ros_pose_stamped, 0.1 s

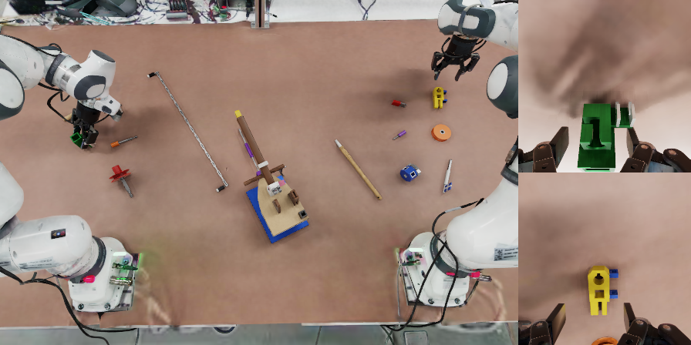R 620 -675 95, -28 -9 -96, -17 -98 14, 63. L 418 677 28, -48 52 -71, -77 -64 5, 62. Camera -85 18 1042, 34 0 -94, -1 -100 -1
right_pose: {position: {x: 0.6197, y: -0.6748, z: 0.0945}, orientation: {x: 0.984, y: -0.094, z: -0.137, w: 0.057}}
right_gripper: {position: 0.0630}
left_pose: {position: {x: 0.4185, y: 0.6769, z: 0.0275}, orientation: {x: -0.832, y: 0.404, z: 0.354, w: 0.139}}
left_gripper: {position: 0.0617}

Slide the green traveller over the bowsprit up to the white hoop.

right_pose: {position: {x: 0.6199, y: -0.6747, z: 0.0947}, orientation: {x: 0.985, y: -0.094, z: -0.136, w: 0.057}}
right_gripper: {position: 0.0629}
left_pose: {position: {x: 0.4184, y: 0.6757, z: 0.0322}, orientation: {x: -0.832, y: 0.404, z: 0.352, w: 0.143}}
left_gripper: {position: 0.0613}
